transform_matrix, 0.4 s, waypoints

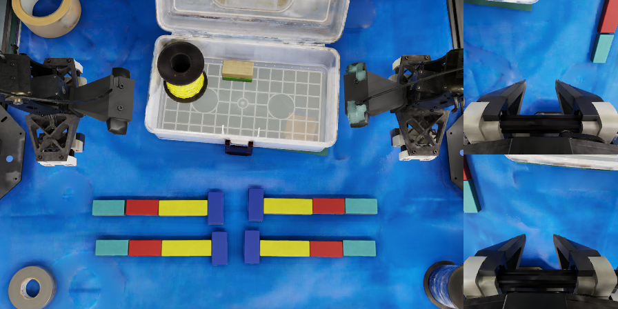R 46 -262 86, 1 0 -100, 100 -1 1, 40. L 36 254 101, 0 -1 -100, -100 0 0, 39. Camera -159 6 787, 21 0 -98, 0 -100 0
right matrix: 0.008 1.000 0.005 0.046 1.000 -0.008 0.000 -0.262 0.000 0.005 -1.000 0.086; gripper: 0.040
left matrix: 0.005 -1.000 0.002 0.036 -1.000 -0.005 -0.010 0.254 0.010 -0.002 -1.000 0.101; gripper: 0.039

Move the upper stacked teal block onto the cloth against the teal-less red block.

right matrix: 0.008 1.000 0.005 0.046 1.000 -0.008 0.001 -0.262 0.001 0.005 -1.000 0.086
left matrix: 0.002 -1.000 0.000 0.043 -1.000 -0.002 -0.002 0.261 0.002 0.000 -1.000 0.090; gripper: 0.040
